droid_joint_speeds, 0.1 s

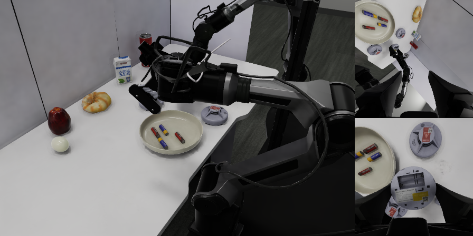R joints 27 104 -61 10 39 -16, 317 -110 81, 17 22 -96, 60 -80 -8, 96. L joints 16 43 -38 -69 65 -50, 212 170 329, 62 -71 -34, 68 26 69, 61. Camera -159 683 651, 43 -67 -60, -84 -54 -1

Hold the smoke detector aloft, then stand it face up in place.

[0.21, -0.08, -0.22, 0.80, 0.21, 1.08, 0.22, 0.00, 0.00, 0.00, 0.00, 0.00, 0.00, 0.38]
